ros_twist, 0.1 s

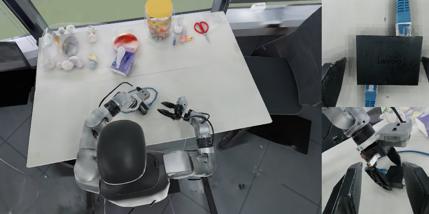R 272 -134 124, 52 85 -2, 80 -50 -33, 39. L 334 -36 13, 16 -28 -94, -86 -50 0, 75. Camera -68 -80 900, 40 -6 -91, -17 -99 -1

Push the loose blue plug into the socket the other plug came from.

right_twist: {linear: {x: 0.000, y: 0.000, z: 0.000}, angular: {x: 0.00, y: 0.00, z: 0.00}}
right_gripper: {position: 0.040}
left_twist: {linear: {x: -0.024, y: 0.035, z: 0.118}, angular: {x: -0.33, y: -0.17, z: -0.01}}
left_gripper: {position: 0.076}
